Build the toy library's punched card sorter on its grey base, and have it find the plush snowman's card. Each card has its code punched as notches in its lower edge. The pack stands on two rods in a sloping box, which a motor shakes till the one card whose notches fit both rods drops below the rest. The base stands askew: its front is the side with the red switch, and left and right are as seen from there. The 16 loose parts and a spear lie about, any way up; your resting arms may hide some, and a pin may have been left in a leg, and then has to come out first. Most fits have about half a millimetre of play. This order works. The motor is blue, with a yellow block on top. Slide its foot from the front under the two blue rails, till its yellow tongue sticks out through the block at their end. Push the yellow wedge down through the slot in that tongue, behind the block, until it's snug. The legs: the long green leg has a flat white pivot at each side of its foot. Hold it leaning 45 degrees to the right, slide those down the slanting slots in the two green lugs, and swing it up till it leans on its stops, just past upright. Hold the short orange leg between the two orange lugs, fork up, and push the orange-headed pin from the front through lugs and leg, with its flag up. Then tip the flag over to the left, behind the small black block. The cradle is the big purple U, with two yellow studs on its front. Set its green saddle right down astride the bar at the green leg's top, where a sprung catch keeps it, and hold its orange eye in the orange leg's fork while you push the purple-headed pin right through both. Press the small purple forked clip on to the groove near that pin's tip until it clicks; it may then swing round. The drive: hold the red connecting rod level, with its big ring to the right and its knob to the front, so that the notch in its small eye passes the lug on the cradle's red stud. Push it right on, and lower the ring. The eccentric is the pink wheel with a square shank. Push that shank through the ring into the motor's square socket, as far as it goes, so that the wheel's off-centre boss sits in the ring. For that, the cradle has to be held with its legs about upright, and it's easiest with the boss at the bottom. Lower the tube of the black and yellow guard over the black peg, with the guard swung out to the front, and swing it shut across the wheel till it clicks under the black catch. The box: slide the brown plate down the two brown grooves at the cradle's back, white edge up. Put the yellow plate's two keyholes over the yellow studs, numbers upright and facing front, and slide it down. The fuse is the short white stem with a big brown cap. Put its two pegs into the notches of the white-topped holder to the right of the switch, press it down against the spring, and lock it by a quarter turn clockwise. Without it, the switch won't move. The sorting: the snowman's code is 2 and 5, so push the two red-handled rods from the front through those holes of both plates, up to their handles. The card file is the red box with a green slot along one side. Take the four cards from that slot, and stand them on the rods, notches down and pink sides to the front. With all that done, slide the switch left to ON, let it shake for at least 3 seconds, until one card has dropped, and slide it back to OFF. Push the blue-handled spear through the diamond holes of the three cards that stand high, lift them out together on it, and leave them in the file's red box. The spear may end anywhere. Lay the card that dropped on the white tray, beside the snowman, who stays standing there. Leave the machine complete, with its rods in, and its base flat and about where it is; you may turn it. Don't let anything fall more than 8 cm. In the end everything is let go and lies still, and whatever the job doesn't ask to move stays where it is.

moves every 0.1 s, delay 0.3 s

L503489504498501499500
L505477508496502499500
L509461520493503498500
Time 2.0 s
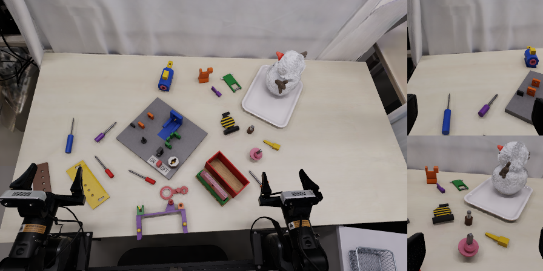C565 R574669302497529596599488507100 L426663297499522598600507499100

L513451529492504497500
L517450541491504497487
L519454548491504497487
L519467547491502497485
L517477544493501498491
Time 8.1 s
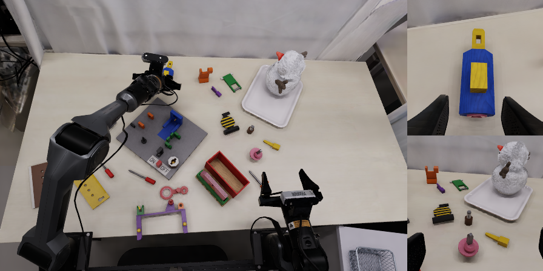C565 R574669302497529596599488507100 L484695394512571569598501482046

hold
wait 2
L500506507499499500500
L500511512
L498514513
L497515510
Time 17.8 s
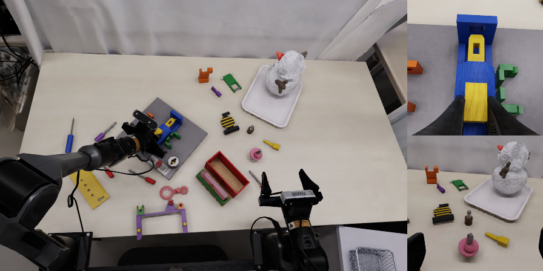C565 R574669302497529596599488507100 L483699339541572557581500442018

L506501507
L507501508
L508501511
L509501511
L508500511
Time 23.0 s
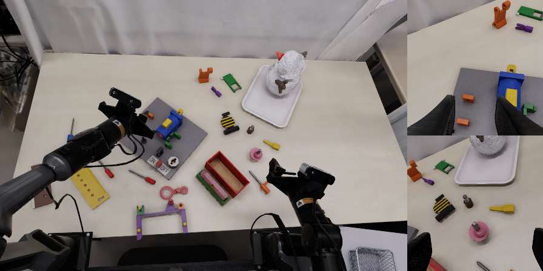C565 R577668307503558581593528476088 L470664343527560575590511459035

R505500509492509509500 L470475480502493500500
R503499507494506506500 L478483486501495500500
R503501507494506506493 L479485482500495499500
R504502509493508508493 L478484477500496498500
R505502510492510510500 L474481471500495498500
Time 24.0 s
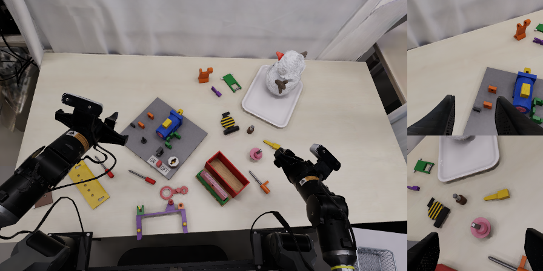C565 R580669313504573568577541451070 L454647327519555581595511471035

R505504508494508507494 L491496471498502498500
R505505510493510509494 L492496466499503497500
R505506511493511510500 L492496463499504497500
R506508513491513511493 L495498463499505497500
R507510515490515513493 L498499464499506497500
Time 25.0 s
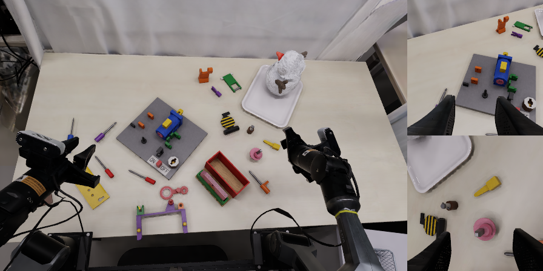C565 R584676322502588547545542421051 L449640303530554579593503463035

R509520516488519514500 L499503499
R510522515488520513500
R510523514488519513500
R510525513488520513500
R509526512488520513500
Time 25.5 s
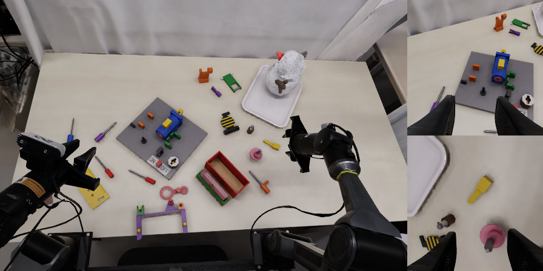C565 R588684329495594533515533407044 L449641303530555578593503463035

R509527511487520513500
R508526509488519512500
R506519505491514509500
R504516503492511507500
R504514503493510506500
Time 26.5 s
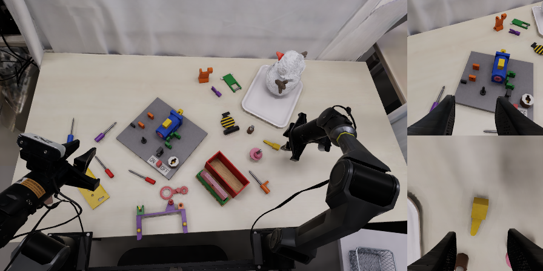C565 R594701337482598513471508404044 L449641303530554578593503463035

R502509500495506504500
R502509500495506504500
R501506500497504503500
R501503499498503503500
R500502499
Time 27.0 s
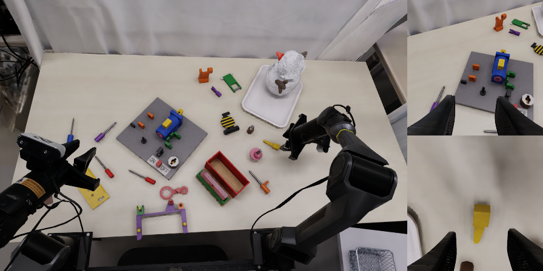C565 R594704338480597510465502406044 L449641303530554578593503463035

hold
R500501498
R500501498
hold
hold
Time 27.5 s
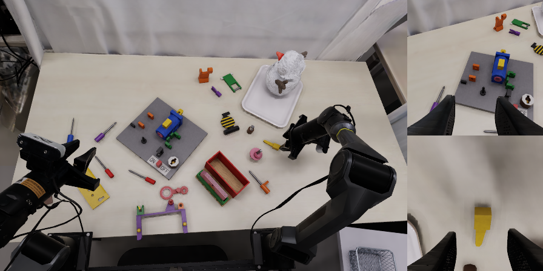C565 R595705338478597510463501407044 L449641303530554578593503463035

hold
hold
hold
R498509501499501498500
R496516502498502496500
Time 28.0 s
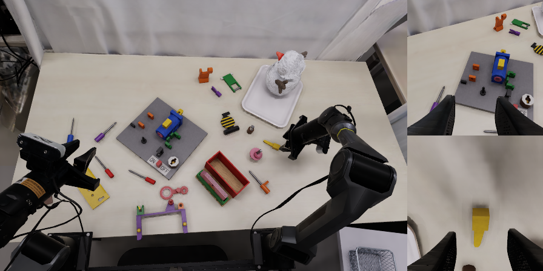C565 R595705337477597509462500407044 L449641303530554578593503463035

R496519503498503495500
R496518502499502495500
R496517499499501496500
R497515498499500497500
R497512498499500497500
R498511498
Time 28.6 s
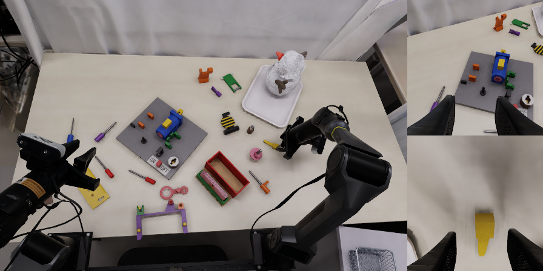C565 R594710339481598508457499410044 L449641303530554578593503463035

R498512498
R497512498
R497511497
R497508497
R498505497
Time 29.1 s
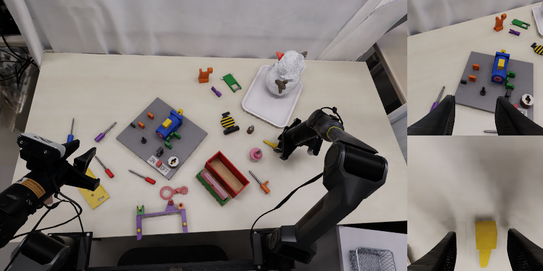C565 R593714339482598508456499410044 L449641303530554578593503463035

R498504497
R498503497
R498503497
R498503497
R498503498
R499502498
hold
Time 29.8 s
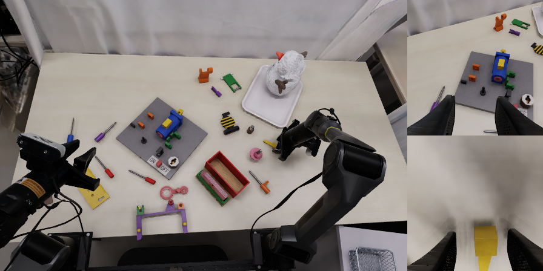C565 R593715339483598508456499410044 L449641303530554578593503463035

hold
hold
hold
R500500501500500500460
R500500501500500500460
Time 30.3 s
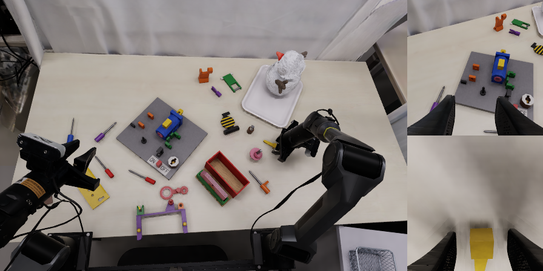C565 R592716338483598507457499410044 L449641303530554578593503463035

R500500500500500500472
R500499501500500500483
R500500501500500500483
R500500500500500500483
R501500501
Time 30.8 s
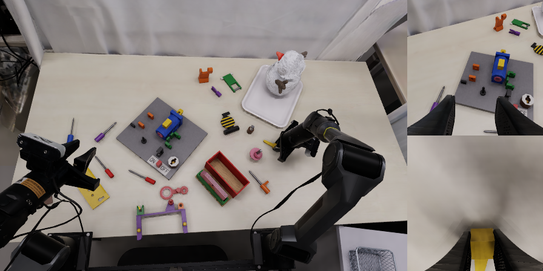C565 R592716338483598507457499410018 L449641303530554579593503463035

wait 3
R501487500 L500498512501497499500
R501475500 L499497523502493497500
R501474504502496497490 L500497536503491495500
R502477510505492494490 L501497543504490494500
R502483512507490493490 L502496544504490494500
R502488514507488492490 L504498544504492493509
R502491516508487492490 L506499545505493493509
R502492518509487491490 L508499546505494493500
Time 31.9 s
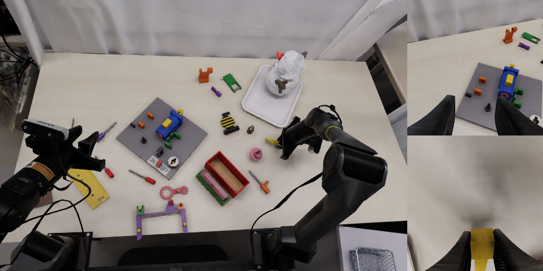C565 R593710340488599509464504407018 L449641317523550584597497475037

R502492514508490493490 L506498533504496494500
R501492514508490494490 L508502531503497493509
R500493514508489493490 L511506534503499492509
R499494515508487492490 L514509540503499490500
R499494510506491494490 L511505529503500493500
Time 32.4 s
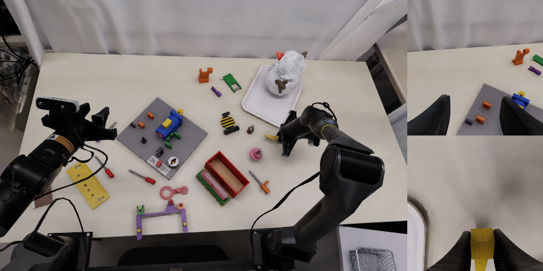C565 R593709345495599516479515403018 L451644333521545587598489482050

R498494510506490494490 L513508526502501492509
R498493511506489494490 L516513528500502490509
R497492514507487492490 L520519533499503488505
R498493510506490494490 L515513524500503491500
R496492511507490494490 L517516519499505490508
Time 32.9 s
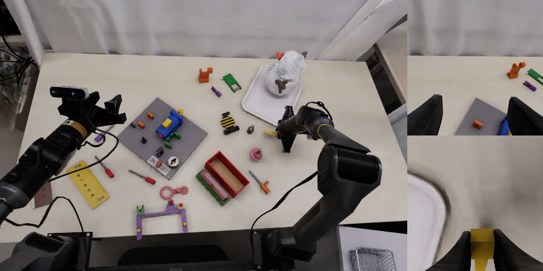C565 R592708350500597523493523403018 L455649344526541588596478482061

R495492513508488493490 L519521519497506489508
R494491515508487493490 L521524520495506487500
R492489517509485492490 L522528517494507486500
R491488519510483491490 L523531514493508484500
R492489515508486492490 L518524510494507487500
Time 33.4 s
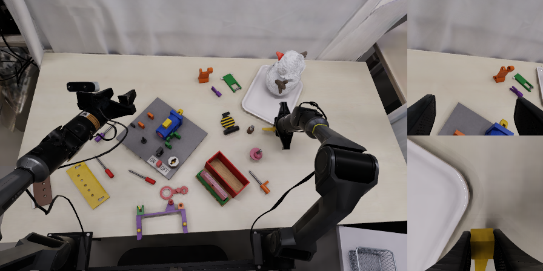C565 R591707355504595531510531405018 L462659353536540584590463479069

R490488517509485491490 L519526506492507487500
R487486518510483491490 L520529504490508485500
R483484521512480490490 L521533501488509483500
R481483522513479489490 L521534498487509482500
R478482522514478489490 L519531495487508484500
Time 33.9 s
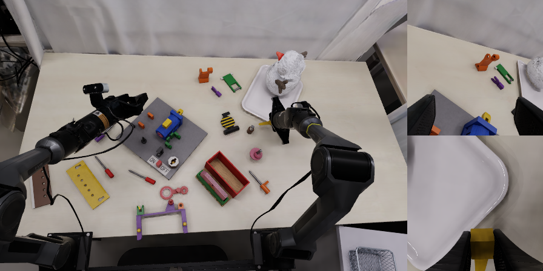C565 R586704362506590543535539415018 L470673356553540574577440477069

R476481521514478489490 L517528493487508485500
R474480519513479490490 L513521493489506488500
R473480519513479491490 L510516494491505490500
R471480517513479491490 L506509497495503494500
R469480516514479491490 L504504499498502497500
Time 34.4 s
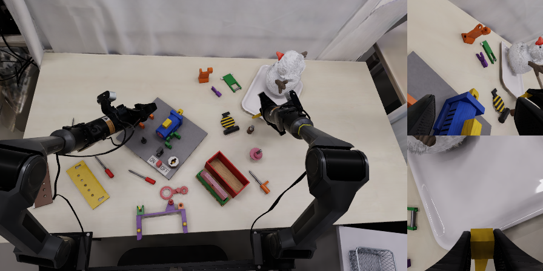C565 R578700370503582558562544434018 L476684354567539563561422483069

R467481514514479491490 L502501501
R465481513515479491490 L502500501
R464481511515480491490
R464482510514481492490
R463483508514480492490
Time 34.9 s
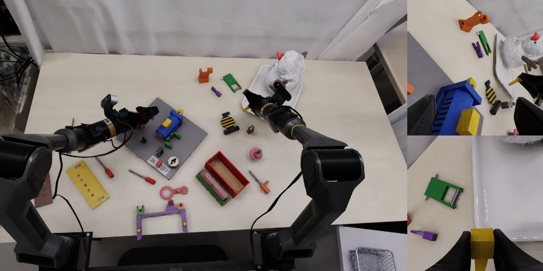C565 R563694377491570571584544467018 L478686353571538560556418485069

R462485506514480492490
R459487503514479492490
R458488502514478492490
R458488500514478493490
R457488498514478493490
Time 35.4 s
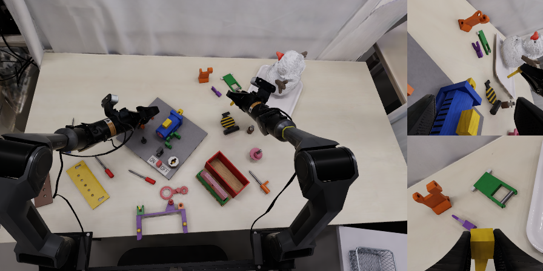C565 R547689379477558578592538499018 L478687353571538559556419485069

R456490495514478493490
R455491493514479493490
R455492491514479494490
R455492489515479495490
R456493487515478495490
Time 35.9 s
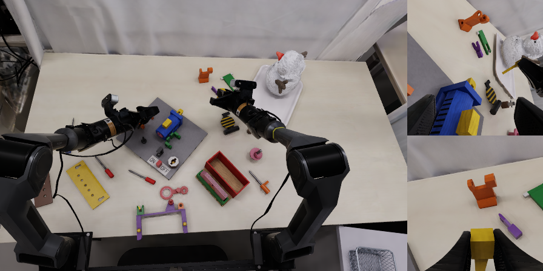C565 R529686378458548577591527533018 L478687353571538559556419485069

R455493485515478496490
R470494489511485497490
R471493488511486498490
R472492488511486499490
R473492488510487499490
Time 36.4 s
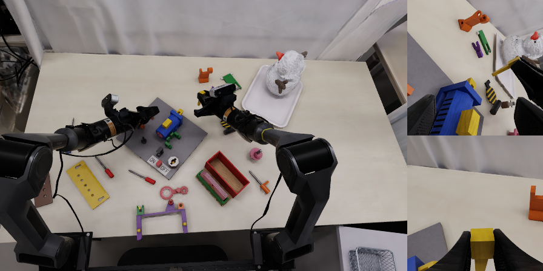C565 R514686372441539570580515558018 L478687353571538559556419485069

R475492488510488500490
R479492490509490500490
R482492491508491500490
R485492493507493500490
R488492495506494501490
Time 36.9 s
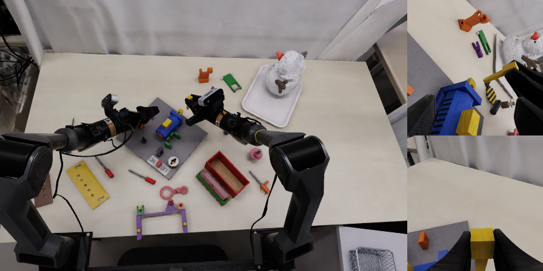C565 R505686367431534564569507572018 L478687353571538559556419485069

R489491496506495501490
R490491496506495501490
R490491496506495501490
R490491496506495501490
R491491497505496501490
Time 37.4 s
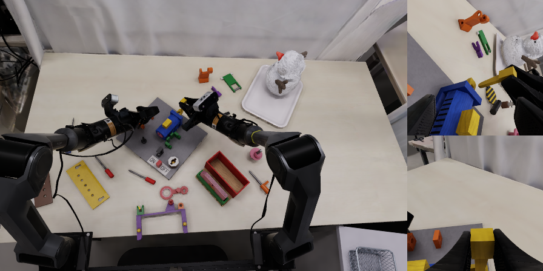C565 R500686364426531560564503577018 L478687353571538559556419485069

R494491499504498502490
R496491501504499502490
R497491502503499502490
R498491502503499501490
R498491502503500501490
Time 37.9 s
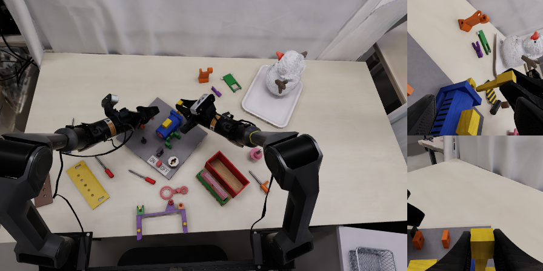C565 R498686362424530557560501580018 L478687353571538559556419485069

R499492502
R499493501
R499494501
R500495501
R500496501
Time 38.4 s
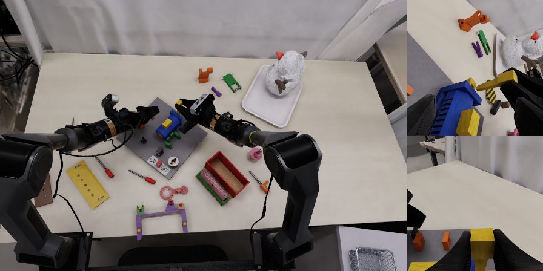C565 R497685362423529557559499580018 L478687353571538559556419485069

R501497501
hold
hold
hold
hold
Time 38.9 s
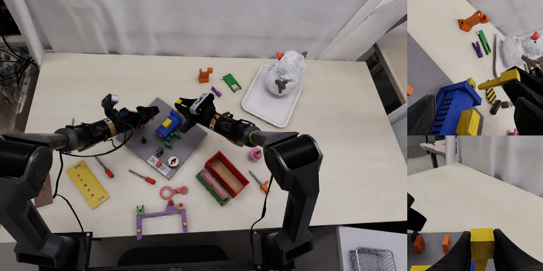C565 R497684362423528557560499580018 L478687353571538559556419485069

hold
R502503501
R503505502500501501490
R504506503
R504510503
R504514502498502500490
R504513502
R504510502
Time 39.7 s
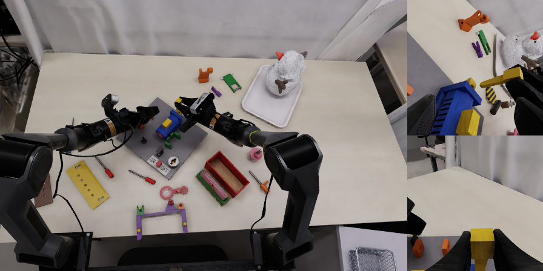C565 R497683363423526558560499580018 L478687353571538559556419485069

R503508500
R502508499
R502508499
R502507499
R502506499
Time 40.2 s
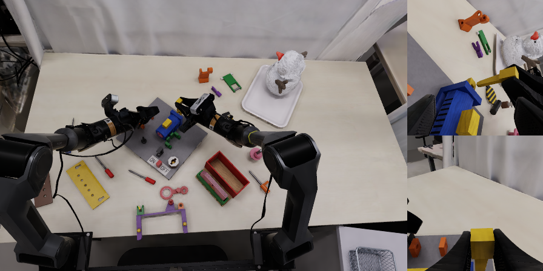C565 R497684363423526559561499579018 L478687353571538559556419485069

R502504499
R501502500
hold
hold
hold
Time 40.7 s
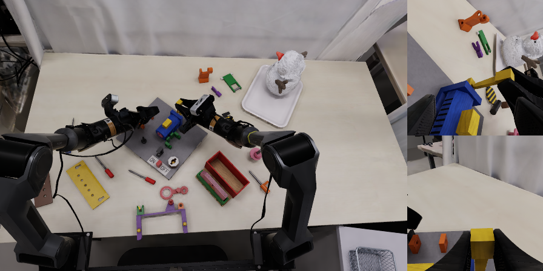C565 R498686363424527559561500579018 L478687353571538559556419485069

R502502500499499499490
R503503499
R502503499
R500502498
R498502497
R498501497
R498501497
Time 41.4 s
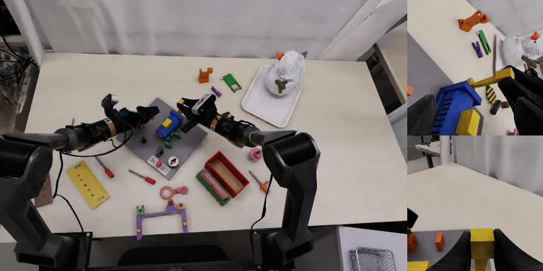C565 R499686364424527559561500579018 L478687353571538559556419485069

R498501498
R499501499
hold
hold
hold
R498500499
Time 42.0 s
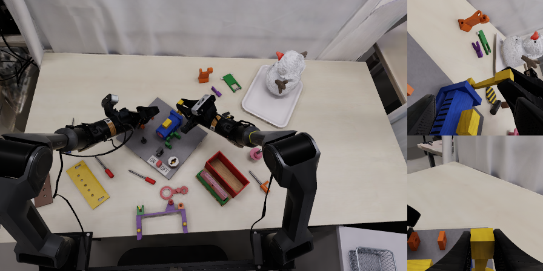C565 R499687363423527558561500580018 L478687353571538559556419485069

R495499498
R496499499
R497499499
R498498500
R498498500
R498498500
R498498500
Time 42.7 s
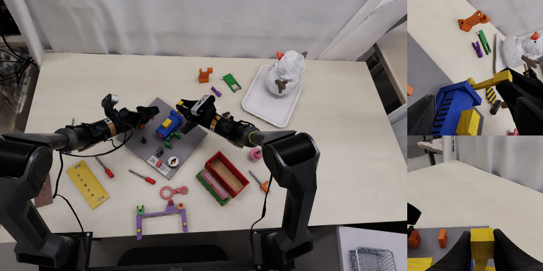C565 R498687363424528558560500580018 L478687353571538559556419485069

R499498500
R500498501
R500498501
hold
R500500500
R500502500502500500490
R500504500
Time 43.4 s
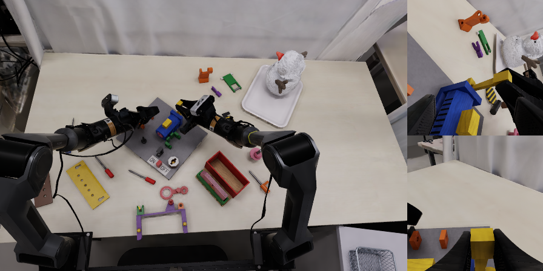C565 R498687363424528558561500580018 L478687353571538559556419485069

R499506500
R499509499
R499510498
R499508498
R499505498
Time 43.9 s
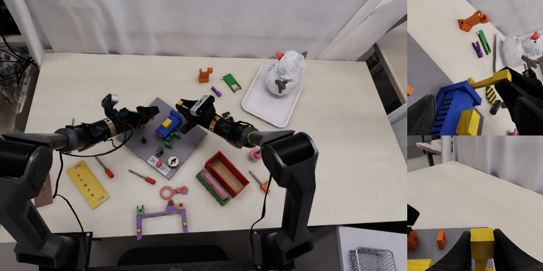C565 R498688363424528559561499579018 L478687353571538559556419485069

R499504499
R499504499
R499503499
hold
hold
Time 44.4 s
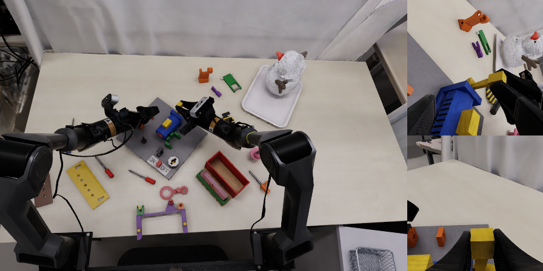C565 R498690363424528559561499579018 L478687353571538559556419485069

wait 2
R500503500
R501505501
R501508501
R501509501
R501508501
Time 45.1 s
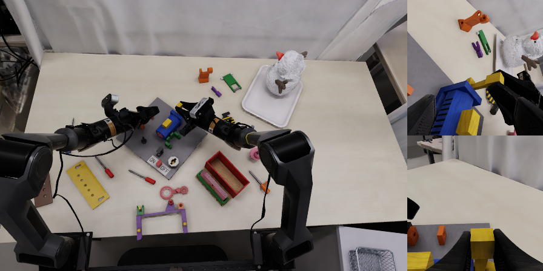C565 R498691363424527558560499580018 L478687353571538559556419485069

R501507502
R501506502
R501505502
R501505502
R501506502
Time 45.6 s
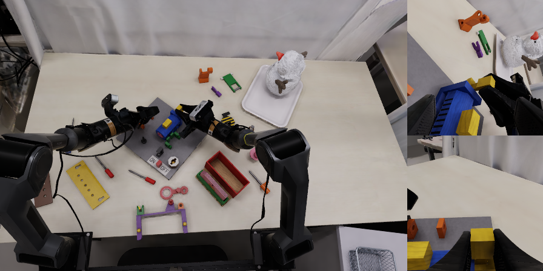C565 R498695362423527558560499580018 L478687353571538559556419485069

R501505502
R501505502
R501505502
R501505502
R501505501
